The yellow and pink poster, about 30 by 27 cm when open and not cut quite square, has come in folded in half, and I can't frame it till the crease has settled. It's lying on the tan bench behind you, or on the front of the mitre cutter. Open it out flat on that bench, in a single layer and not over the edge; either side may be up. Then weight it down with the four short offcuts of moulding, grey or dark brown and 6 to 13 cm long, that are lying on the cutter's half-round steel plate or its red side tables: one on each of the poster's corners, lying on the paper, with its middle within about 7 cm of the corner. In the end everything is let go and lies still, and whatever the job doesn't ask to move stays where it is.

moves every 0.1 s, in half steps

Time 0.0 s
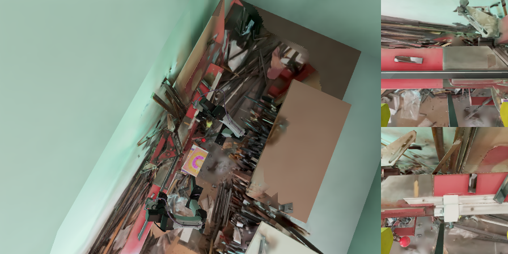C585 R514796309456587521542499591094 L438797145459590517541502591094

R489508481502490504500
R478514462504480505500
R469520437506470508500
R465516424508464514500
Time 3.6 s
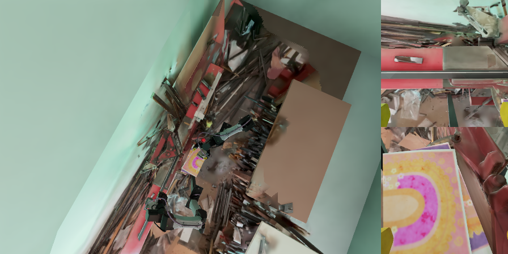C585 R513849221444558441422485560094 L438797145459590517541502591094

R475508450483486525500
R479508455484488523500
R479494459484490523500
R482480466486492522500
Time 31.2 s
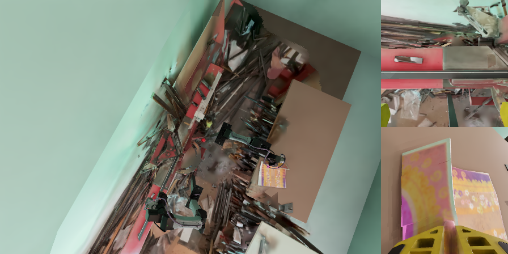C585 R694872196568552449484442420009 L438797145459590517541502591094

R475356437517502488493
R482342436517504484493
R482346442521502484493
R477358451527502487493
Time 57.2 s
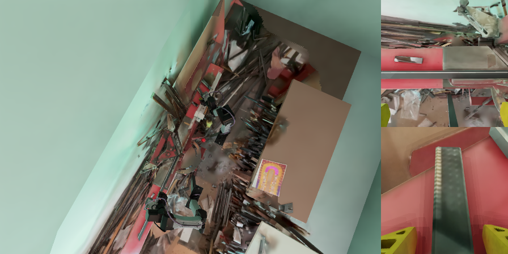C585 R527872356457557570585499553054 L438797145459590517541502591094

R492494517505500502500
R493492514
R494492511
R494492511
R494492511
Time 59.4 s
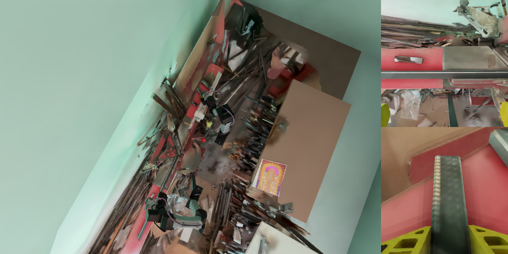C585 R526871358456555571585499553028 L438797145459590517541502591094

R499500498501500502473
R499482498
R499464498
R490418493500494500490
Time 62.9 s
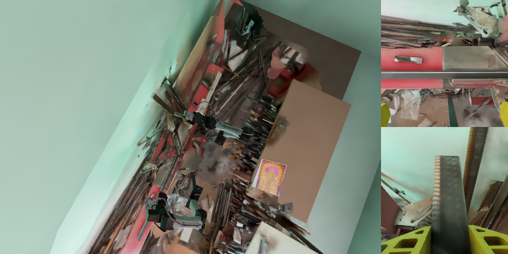C585 R484816295416551521523499597028 L438797145459590517541502591094

R522468294498438490490
R546470303498438490490
R568474317499438489490
R584480334501440488490
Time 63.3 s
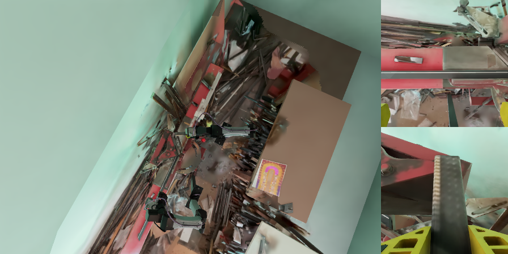C585 R490807261414550489486499599028 L438797145459590517541502591094

R596484350501442488490
R604490371503446488490
R605494397504450489490
R599498419504456489490
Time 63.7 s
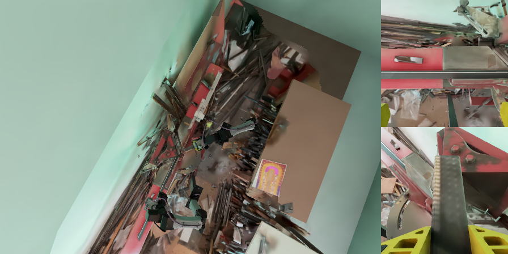C585 R506801239423550462455499589028 L438797145459590517541502591094

R590502441504462489490
R576506454505468491490
R558508469505476491490
R539512480505484491490
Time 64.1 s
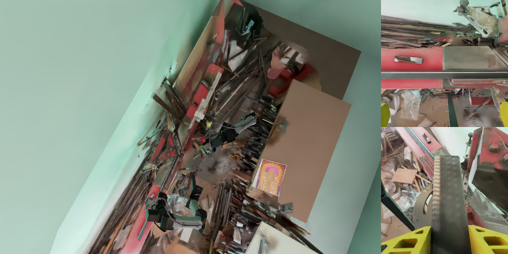C585 R518799232430551449440499580028 L438797145459590517541502591094

R520510491504492494490
R509514496504496494490
R504512498503498497490
R503510497
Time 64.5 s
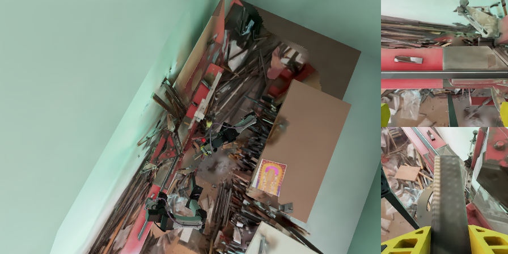C585 R520799231432552448439499579028 L438797145459590517541502591094

R503510497
R501510497
R499510498
R499510498
R499510498
R499510498
R499510498
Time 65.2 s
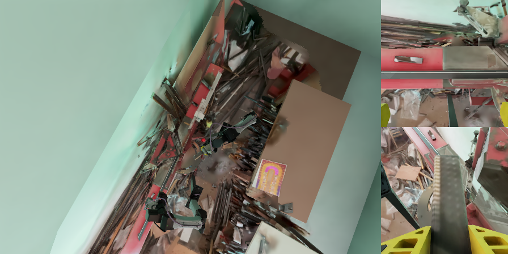C585 R520799231432552448438499579028 L438797145459590517541502591094

R500508500
R500508500
R500506500
hold
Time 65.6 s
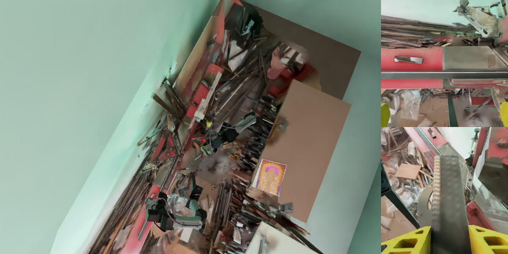C585 R520800231433553448438499579028 L438797145459590517541502591094

hold
R498498496
R497494488500496500490
R494488472500492500490
R489478452500486500490
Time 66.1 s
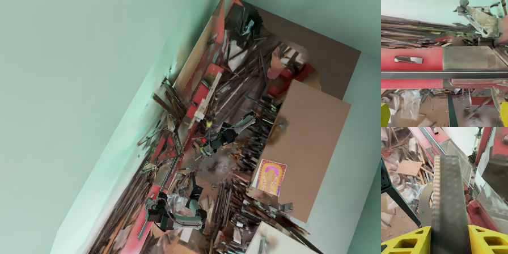C585 R520802228436556447436499577028 L438797145459590517541502591094

R488460431497480503490
R484444413494476507490
R486436392491472509490
R489436371489468509490
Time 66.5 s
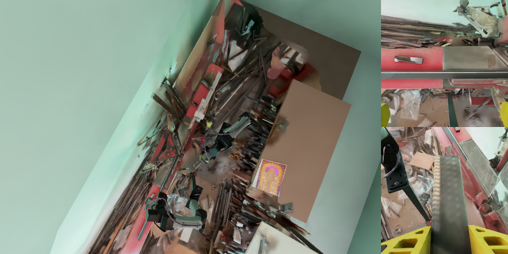C585 R519800213446559440425499566028 L438797145459590517541502591094

R499440349487466510490
R512446329487462510490
R529448315484460509490
R546452298484458509490
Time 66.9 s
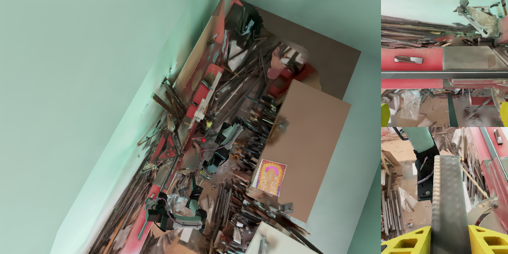C585 R523800185463561430412499547028 L438797145459590517541502591094

R572466287484456508490
R599484279484456508490
R630500280485454505490
R660512283484454503490
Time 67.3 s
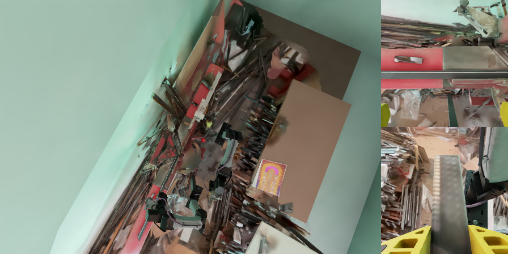C585 R543805150484561422402499519028 L438797145459590517541502591094

R690526292483452501490
R718540310482452499490
R744556335482452499490
R762570362484454499490
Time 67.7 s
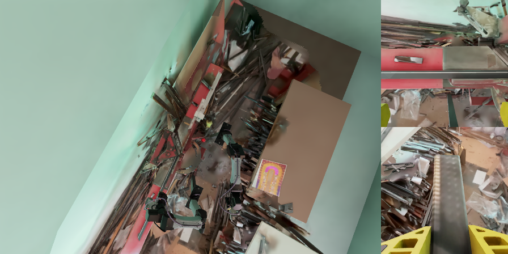C585 R582820121508561421401499489028 L438797145459590517541502591094

R777580393483454497490
R782586424483456497490
R780594457484458494490
R773596485486460493490
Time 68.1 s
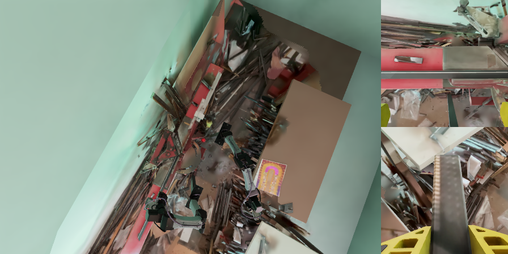C585 R631842113530561426408499461028 L438797145459590517541502591094

R760596511485462491490
R741594530487466491490
R718590548488468492490
R691580556488472492490
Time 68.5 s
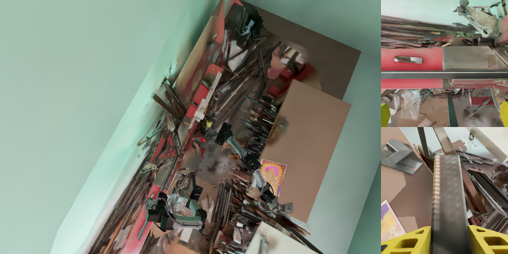C585 R672863123546560435419499441028 L438797145459590517541502591094

R664568559489476490490
R635556555489480490490
R607542546489486490490
R579524528489490490490
